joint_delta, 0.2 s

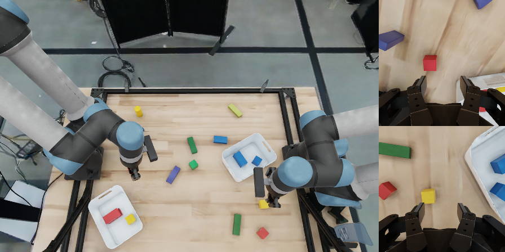R joints -178 -125 154 -117 -90 4, -139 -270 110, 0 -3 -100, 100 -5 0, 53. L joints -217 -117 151 -117 -100 -58, -48 242 112, -8 20 -98, -92 -38 -1, 53. Camera -309 15 1029, 43 0 -90, -1 -100 -1

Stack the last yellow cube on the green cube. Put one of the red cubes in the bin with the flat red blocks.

R591587522376499535501 L567541527455499585499
